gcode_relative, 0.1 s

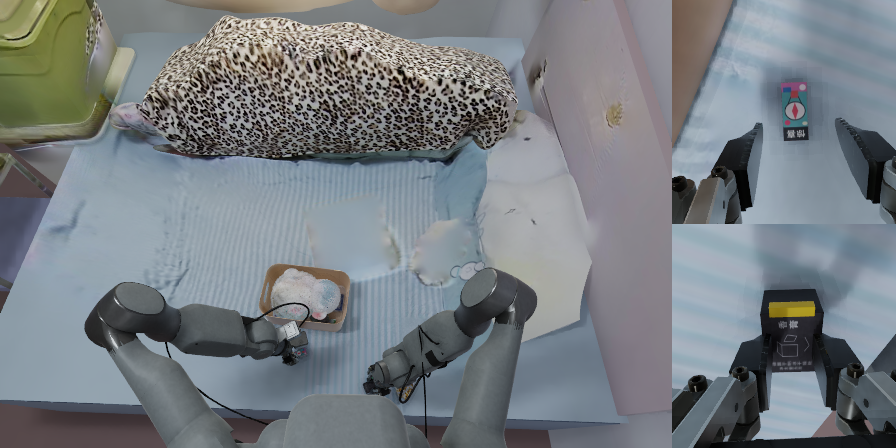R 223 -88 23, -8 21 -98, -93 -36 0, 26. L 315 156 69, 8 -19 -98, -92 -39 0, 46. Camera 49 10 1413, 48 2 -88, 4 -100 0

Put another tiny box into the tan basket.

T1 G91 G1 X-0.5 Y2.3 Z0.8 A0.4 B0.1 C0.0 S18.2
T2 G91 G1 X0.0 Y0.0 Z0.0 A0.0 B0.0 C0.0 S45.6
